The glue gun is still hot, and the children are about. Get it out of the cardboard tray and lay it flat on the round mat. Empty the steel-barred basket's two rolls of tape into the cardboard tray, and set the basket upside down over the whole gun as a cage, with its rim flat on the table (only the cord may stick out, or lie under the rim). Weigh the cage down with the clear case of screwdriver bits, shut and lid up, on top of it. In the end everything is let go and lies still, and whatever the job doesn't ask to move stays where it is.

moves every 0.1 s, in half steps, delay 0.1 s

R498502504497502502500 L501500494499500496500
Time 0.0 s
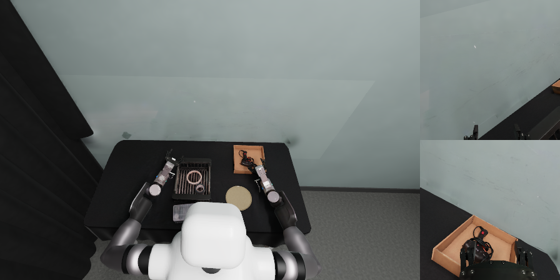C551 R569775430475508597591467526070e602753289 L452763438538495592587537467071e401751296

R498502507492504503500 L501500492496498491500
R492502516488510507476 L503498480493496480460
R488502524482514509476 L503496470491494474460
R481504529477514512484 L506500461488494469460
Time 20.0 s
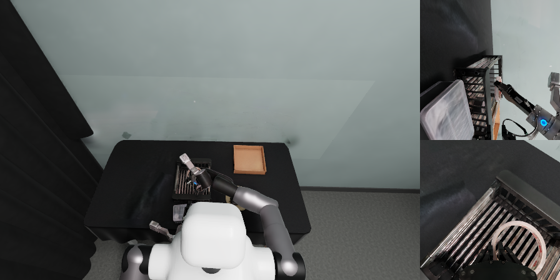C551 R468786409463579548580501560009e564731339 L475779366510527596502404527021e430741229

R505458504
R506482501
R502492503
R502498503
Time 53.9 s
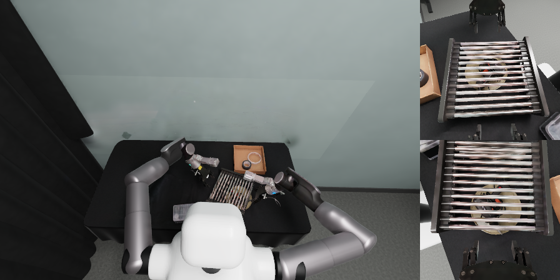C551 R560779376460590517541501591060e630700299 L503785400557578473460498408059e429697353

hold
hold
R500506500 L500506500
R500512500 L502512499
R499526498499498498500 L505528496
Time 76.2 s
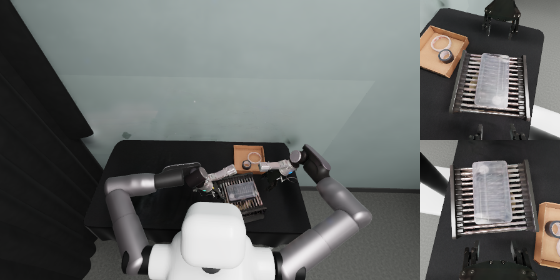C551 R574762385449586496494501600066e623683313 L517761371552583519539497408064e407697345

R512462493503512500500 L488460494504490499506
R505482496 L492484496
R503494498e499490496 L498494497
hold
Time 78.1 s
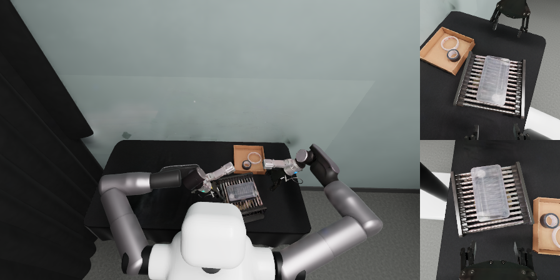C551 R576757384448586500499500600070e625680308 L515756370551583523543499410069e405693344

done
